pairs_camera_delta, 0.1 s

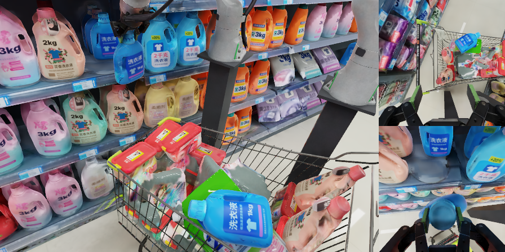R -240 -344 940, -34 26 90, 87 -28 41, 53. L 514 -235 455, -34 92 21, -84 -40 37, 88. Camera 1454, 8 -79 -61

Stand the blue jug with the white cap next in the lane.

R: position x=-6 y=-30 z=-9 rotation rx=+0.2 ry=-0.6 rz=+3.2 grip=-40 | L: grip=+1
